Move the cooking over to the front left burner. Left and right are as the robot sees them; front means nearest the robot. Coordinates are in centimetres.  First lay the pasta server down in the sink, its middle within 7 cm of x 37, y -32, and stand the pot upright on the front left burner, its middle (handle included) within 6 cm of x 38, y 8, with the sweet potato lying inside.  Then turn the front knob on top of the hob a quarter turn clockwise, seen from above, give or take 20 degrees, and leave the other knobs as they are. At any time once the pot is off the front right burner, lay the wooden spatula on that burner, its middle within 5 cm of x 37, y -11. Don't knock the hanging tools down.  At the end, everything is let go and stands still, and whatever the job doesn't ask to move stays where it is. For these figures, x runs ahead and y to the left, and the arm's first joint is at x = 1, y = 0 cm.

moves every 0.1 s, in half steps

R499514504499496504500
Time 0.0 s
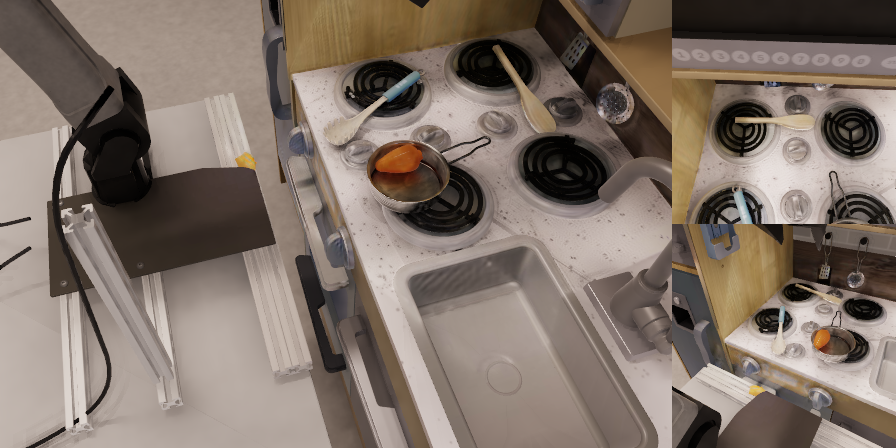C554 R518594398570568522530499405074

R499530510494492508500
R496558518490484516488
R494586528487478524488
R493580524489480523500
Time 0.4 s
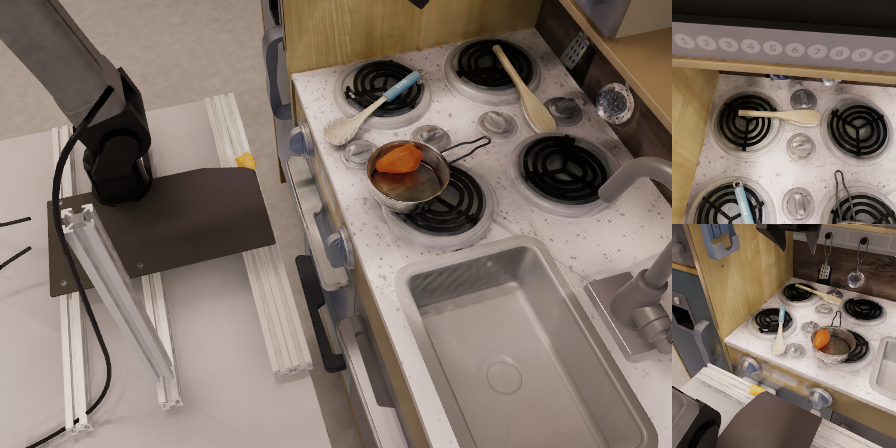C554 R519599400566571523535497407060

R487592524489478525495
R484600527487474527489
R481598527487476527500
R479608527484474530492
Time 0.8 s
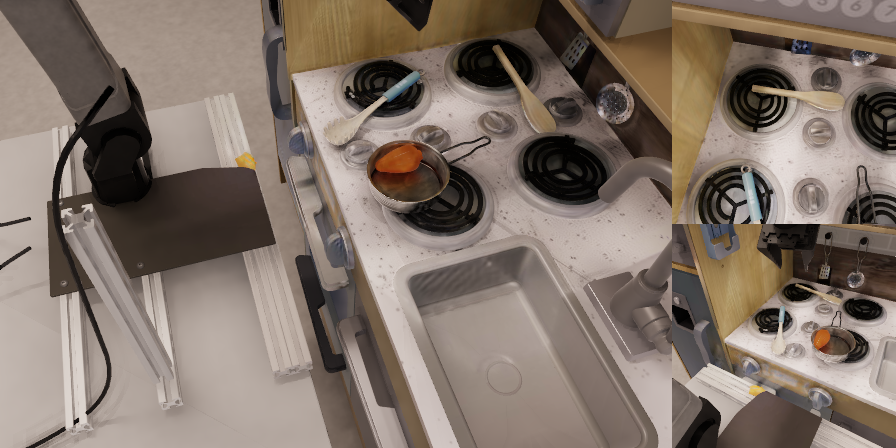C554 R519609404557578525545496411048

R479604527484474530490
R479598524486476528500
R477592520487478527494
R476578515490480521490
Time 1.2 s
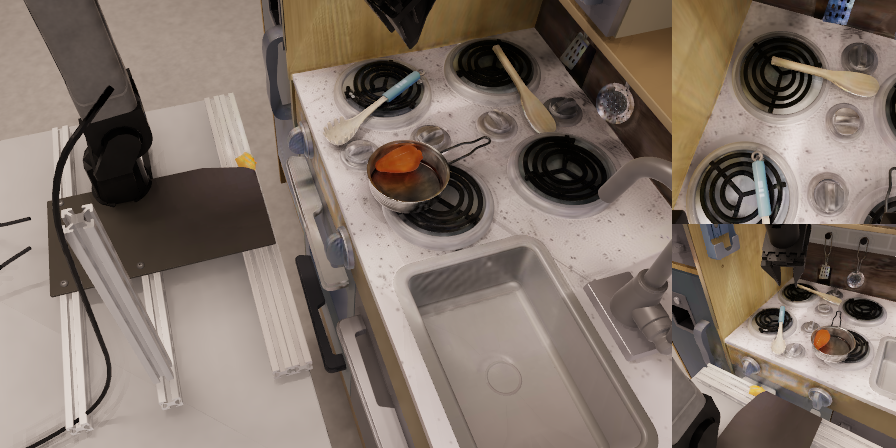C554 R519619407546585525554496416034

R477572514491482520500
R476566513491484520500
R476562510491486520500
R479550507493490516500
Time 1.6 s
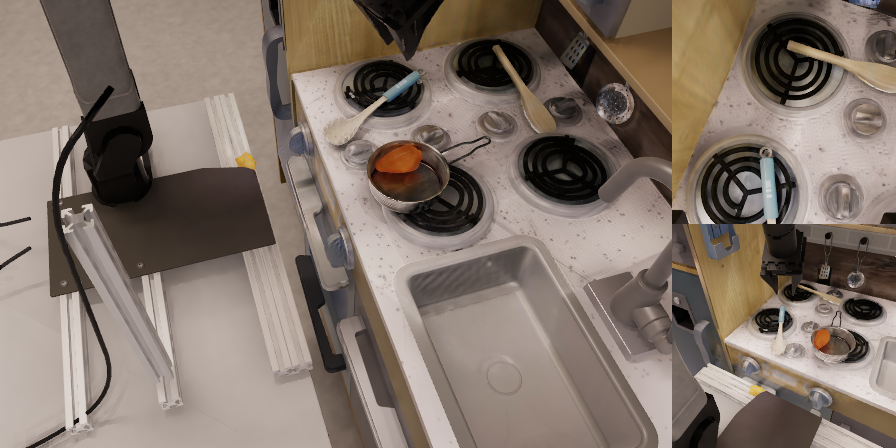C554 R518625409541588525558496419035

R480544506494490514500
R480542506494490514500
R480546508494490514500
R480546508494490514500
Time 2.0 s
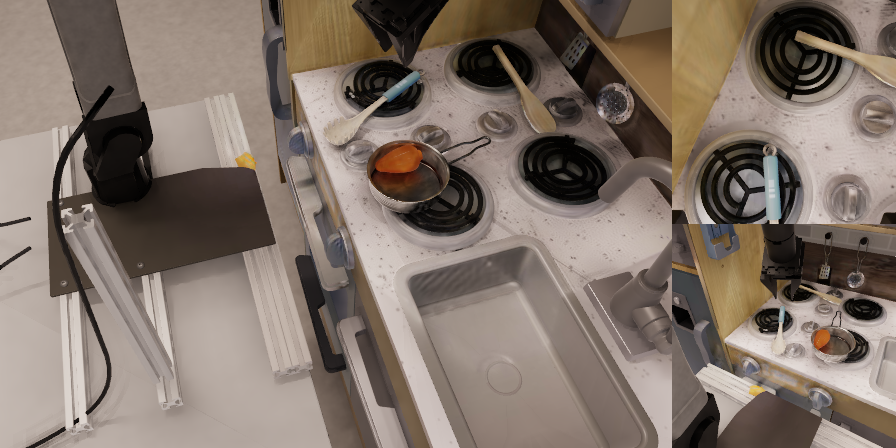C554 R518628410538589525560497420035

R482542507494490511500
R483536506496492510500
R484530504496494510500
R483530503496494510500
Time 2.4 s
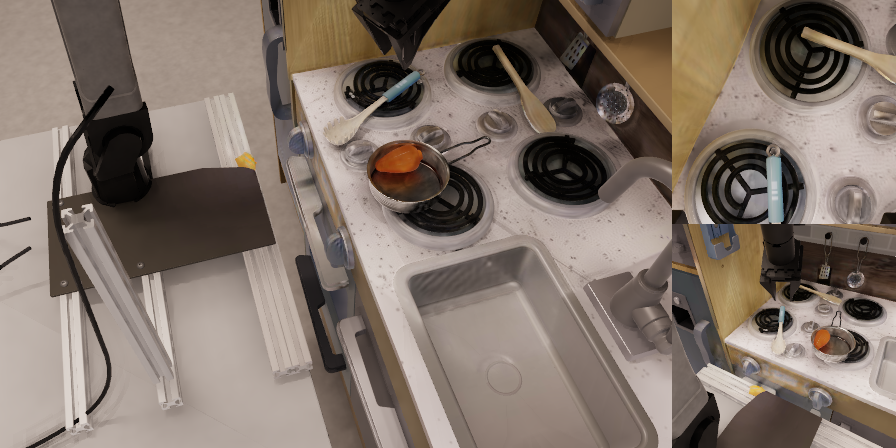C554 R518629410536590525562497422035

R483528503496494510500
R483526503497496508500
R483526503497496508500
R484522501497496508500
